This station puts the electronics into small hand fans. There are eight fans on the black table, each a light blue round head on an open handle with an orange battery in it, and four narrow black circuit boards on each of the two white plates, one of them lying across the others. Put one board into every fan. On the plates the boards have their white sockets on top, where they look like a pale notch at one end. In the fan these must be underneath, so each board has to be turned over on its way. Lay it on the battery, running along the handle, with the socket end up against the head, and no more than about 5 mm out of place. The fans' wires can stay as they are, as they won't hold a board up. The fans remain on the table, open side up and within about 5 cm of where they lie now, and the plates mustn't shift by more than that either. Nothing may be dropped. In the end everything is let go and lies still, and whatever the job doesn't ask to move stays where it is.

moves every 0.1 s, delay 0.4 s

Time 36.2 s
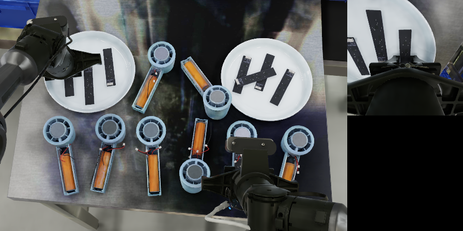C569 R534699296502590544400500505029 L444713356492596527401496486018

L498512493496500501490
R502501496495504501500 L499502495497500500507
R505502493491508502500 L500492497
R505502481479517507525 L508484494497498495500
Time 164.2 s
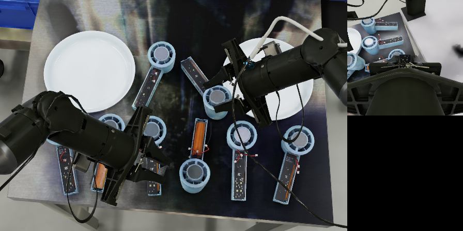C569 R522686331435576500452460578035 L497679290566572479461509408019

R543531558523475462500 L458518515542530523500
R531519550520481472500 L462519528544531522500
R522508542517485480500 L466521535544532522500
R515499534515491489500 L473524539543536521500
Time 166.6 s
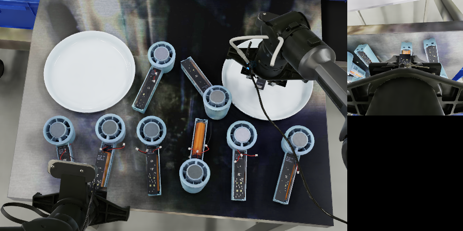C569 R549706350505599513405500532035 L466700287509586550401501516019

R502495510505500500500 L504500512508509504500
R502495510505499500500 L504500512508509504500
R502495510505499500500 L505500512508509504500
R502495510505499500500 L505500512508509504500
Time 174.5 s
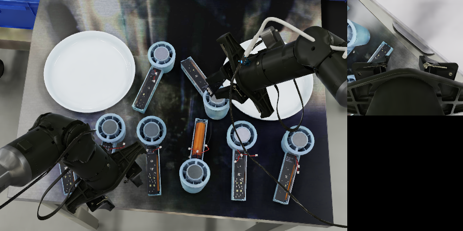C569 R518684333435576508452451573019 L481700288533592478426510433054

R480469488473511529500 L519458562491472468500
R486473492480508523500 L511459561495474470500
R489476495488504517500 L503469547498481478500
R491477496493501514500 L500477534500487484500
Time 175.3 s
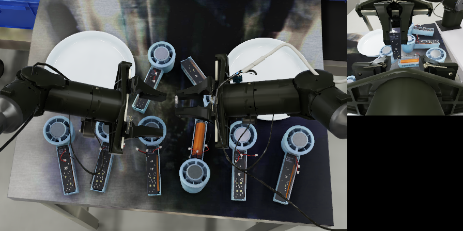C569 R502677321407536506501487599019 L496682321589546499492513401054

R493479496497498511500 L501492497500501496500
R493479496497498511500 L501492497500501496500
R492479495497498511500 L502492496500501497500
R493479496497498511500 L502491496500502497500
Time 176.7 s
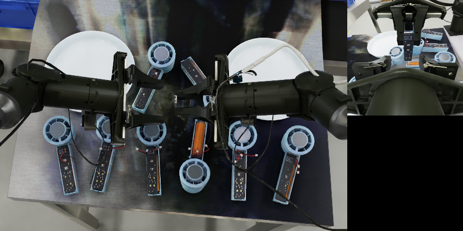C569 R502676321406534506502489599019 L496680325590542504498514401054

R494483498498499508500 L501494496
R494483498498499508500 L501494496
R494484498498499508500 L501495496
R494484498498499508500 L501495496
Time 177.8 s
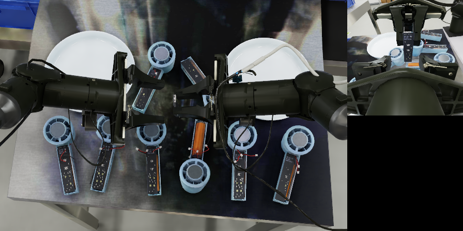C569 R501675321405532506502490599019 L496679325591541503497513401054

R498493500500499503500 L500497498
R498494500500499503500 L500497498
R498494501500499503500 L500497499
R498494501 L500497499
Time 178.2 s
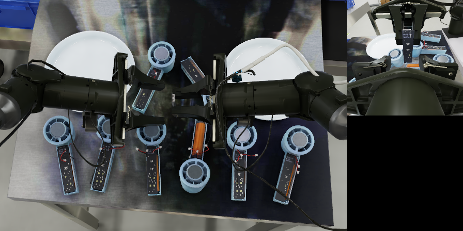C569 R501673320404529505502491600019 L497679324591540503497513401054

R498494501 L500498499
R499494501
R499494501
R499495501
R499496502
R499496502
R499496502
R499497501
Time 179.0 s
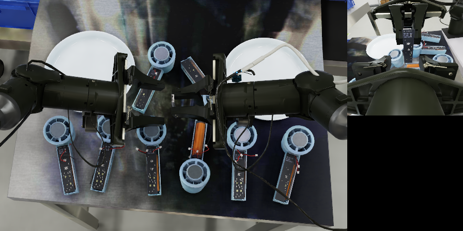C569 R500673320404528504501490600019 L497679324592540503497513401054

R499497502
R499497501
R499498502
R499498502
R500498502
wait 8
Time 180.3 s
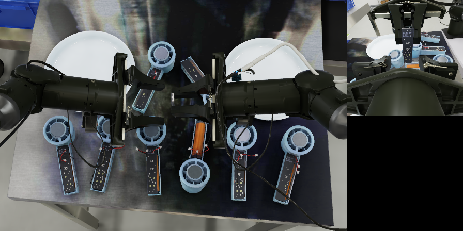C569 R500672320404527504501490600019 L497678324592540503497513401054

hold
hold
hold
hold
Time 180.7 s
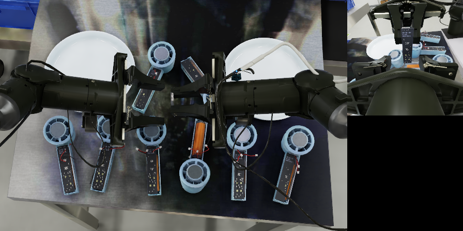C569 R500671320404527503501490600019 L497678324592540503497513401054

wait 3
L502500500499500502500
L504500500498500504500
L507499500497499506500
L510499500497499507500
L511502502498499506500
L511505504499499504500
L508505506501499503495
L505505506501499502495
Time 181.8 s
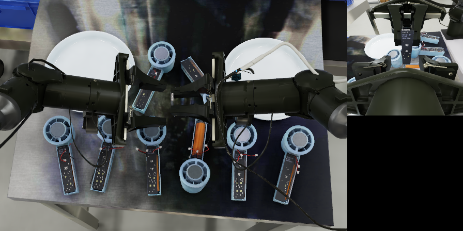C569 R500671320404527503501490600019 L497678324591541502498510401054

L503505506501499502493
L502505506501499502493
L502504507501499502493
L502504507501499502493
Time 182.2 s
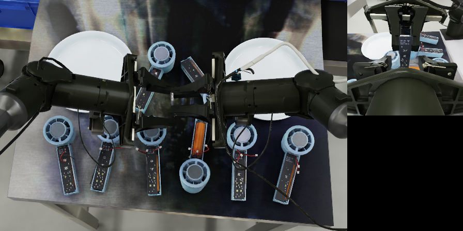C569 R500671320404527503501490600019 L500678323589545501497507400051

L503504506501499502493
L502505506501499502493
L502505506501499502493
L501504506501499501493
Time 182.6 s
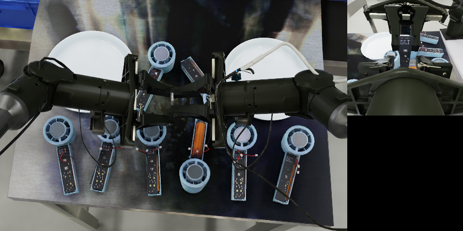C569 R500671320404527503501490600019 L501678323589545501497507400041

L501504506502499501493
L502504506502499501493
L501504506501499502493
L501504505501499502493
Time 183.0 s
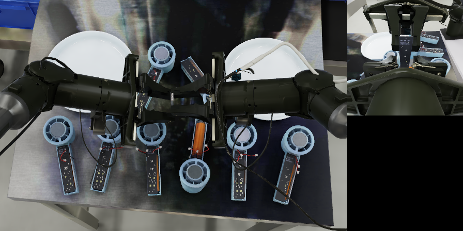C569 R500671320404527503501490600019 L501678323589545500497507400030

L501504505501499502493
L501504506501499502493
L501505506501499502495
L501505506501499502495
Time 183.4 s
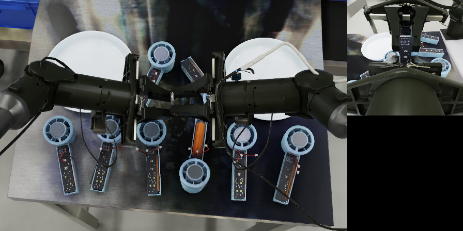C569 R500671320404527504501490600019 L501678323590545501497508400021

L501504505501499502507
L501504506
L501504506
L501504506
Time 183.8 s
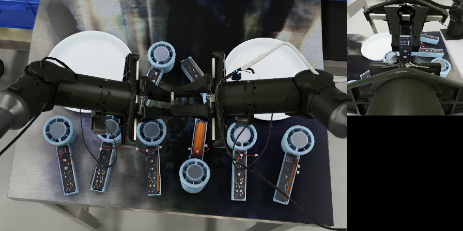C569 R500671320404527504501490600019 L501678323590545501497508400019

L501504506
L501504505
L500504505
L500504504
L500504504
L500504504
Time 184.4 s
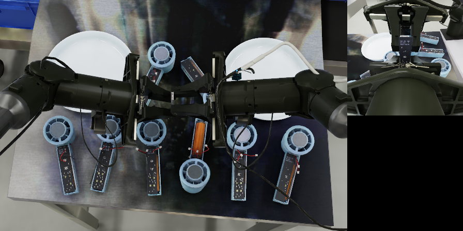C569 R500671320404527504501490600019 L501678323590545501497508400019

L500504504
L499504504
L499504503
L499503503
R499500498 L499503503
R499500498500500500517 L499503503
R499499498500500500517 L499503503
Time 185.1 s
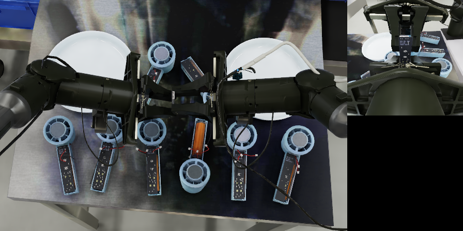C569 R500672321404527504502490600019 L502678323589545501497508400019

R499500499500500500510 L499502502
hold
L500498498
L500498498
L500498498
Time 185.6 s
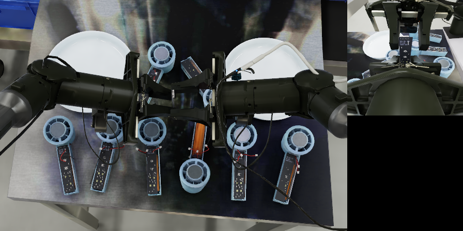C569 R500672320404527504501490600034 L501680325589546502498508400019

L500498498
L500498497
R501500500 L499497497
R505501497500500498500 L499496492501504501500
R510501494501499497500 L498496487502506503500
R518507483503496490500 L501503477507514512500
R526515473505493484500 L505511470511520519500
R536527464509489475500 L509518467519527526500
R544537458512486468500 L510522469526530530500
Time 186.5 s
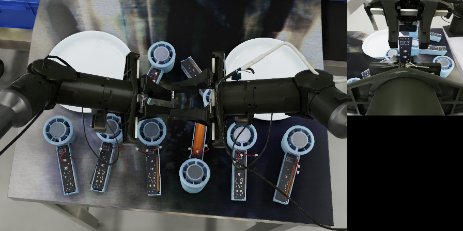C569 R500671320404527504501490600035 L501680324588548501497508400019

R550544457516484462511 L510520483533532531500
R554548458517483460511 L511517495537532529500
R556548462520480459505 L513507510541532526500
R556546466522478459500 L516501519543532524500
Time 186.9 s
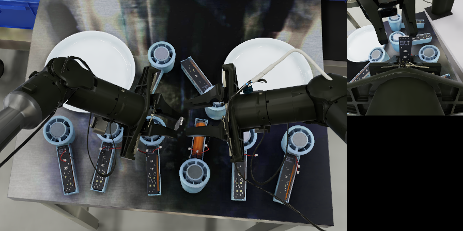C569 R508674311410543498490483598035 L504684313574566487468517407019

R555540474525474461500 L519496530545531522500
R555535481527472462500 L522493537547530520500
R558528497531473463500 L520500541547529522500
R561522511535475464500 L518506543547528523500
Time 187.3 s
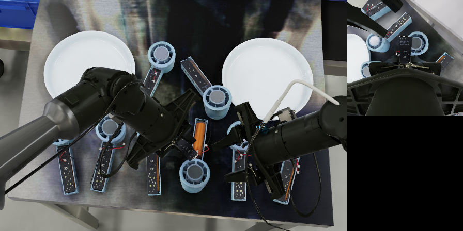C569 R525686295436576491458475587045 L508688307544589491427529438019

R563512530540478466500 L515513540544528522500
R562503544543479468500 L515517536541529520500
R553493551543482473500 L516510528531524513500
R544486554542484477500 L515505520523520508500
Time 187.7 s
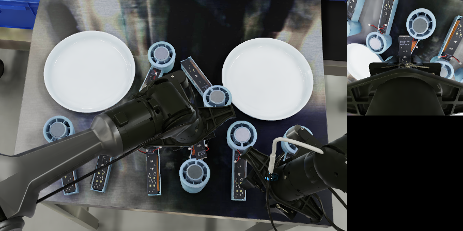C569 R542694284472596498423479560045 L513690313519596519405523480019

R529485546534488483500 L513496515516515503500
R517485539526491487500 L512491512512511500500
R506488531518493491500 L511489511509509498500
R501490526514494494500 L510488511508509498500
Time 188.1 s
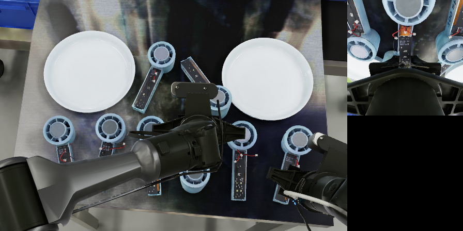C569 R560695289497597526408488537045 L515698320505589545400502506019

R498492524512494495500 L510488510508509498500
R497493523511495495500 L510488511508509498500
R497493523510495495500 L510488511508509498500
R497493523510495495500 L510488511508509498500
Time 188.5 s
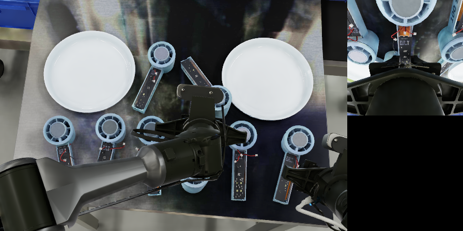C569 R568692295505588547404491528045 L516700321504587550401498511019

R497493523510494495500 L509488510508509498500
R497493523510494495500 L509488510508508498500
R497493523510494494500 L507489509507507498500
R496493523510494495500 L506490509507507499500
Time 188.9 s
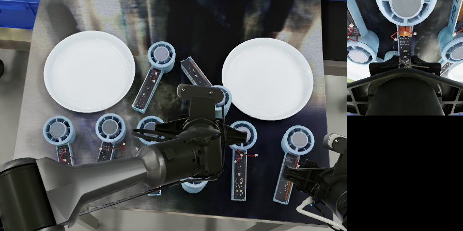C569 R568692295505588548404491528045 L516700321504587550401498512019

R496493523510494495500 L506490509507506499500
R496493523510494495500 L506489509507506499500
R496493523510494495500 L506490508506506499500
R496493523510494495500 L506490508506506499500
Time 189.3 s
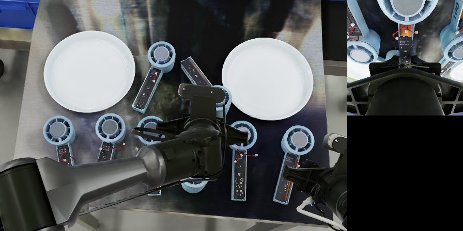C569 R569692295505588548404491528045 L517700321506586551401499513019

R496493521510495495500 L506490508506506499500
R498493517509495496500 L506490508506506499500
R499494513507497497500 L506490508506506499500
R499495511506497498500 L506490508506506499500
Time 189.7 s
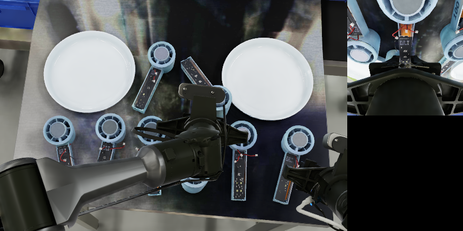C569 R568692296505588548404491527045 L517700321506586551401498514019

R499495510505498498500 L505491507506505499500
R499495510505498498500 L504492505504504499500
R499494510505498498500 L502494502502502499500
R500494510505498498500 L501495501
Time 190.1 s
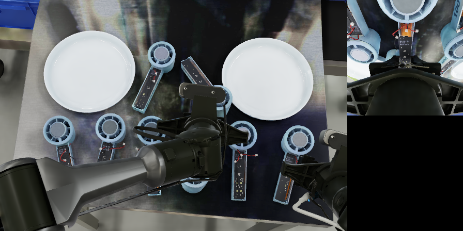C569 R568691298507585551403493525045 L517700322506585552401498515019

R499494510505498498500 L501496501
R499494510506497498500 L501496501
R499494510506497498500 L501496501
R499494510505498499500 L499501498500499499490
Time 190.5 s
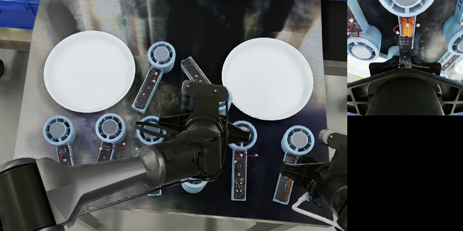C569 R568691299507586551403493525045 L518699323508584554402498518019

R500494510505498499500 L497506495498498500490
R499494510505497499500 L494512491497497501490
R499494509505497498500 L492516487495496502490
R499494509505498499500 L494515486496496501490
R499494508505498499500 L494515487496497501490
R499495509505498499500 L494513488497498501490
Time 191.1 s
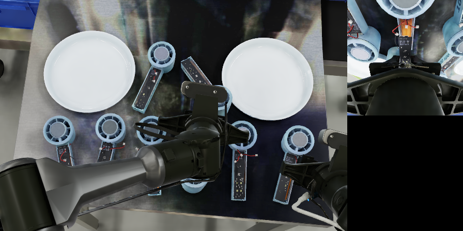C569 R568691299507585552403493524045 L517700323508584554402498518019

R499495509505498499500 L494512489498498502490
R499494509505498499500 L494513489498499503490
R499494508505498499500 L494515490498499503490
R499494508505498499500 L494516491498499504490
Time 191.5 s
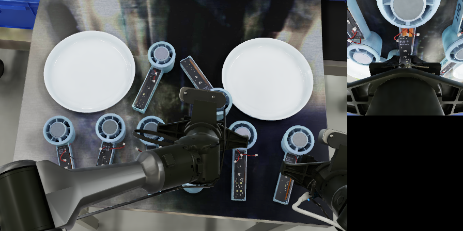C569 R568691299507585552403493524045 L517701320508585553401499516019

R499494509505498499500 L494519492497499504490
R500495509505499499500 L494519492497500504514
R499494509505498499500 L494519492497500504512
R499494508505498499500 L495518492497500504507
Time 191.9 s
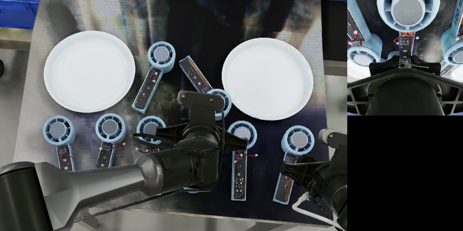C569 R568691299507585552403493524045 L517701319508584553401500515019

R499494508505498499500 L498511495
R499495509505498499500 L499501498499498500500
R500494509505499499500 L499494500
R499494509505498499500 L499487502
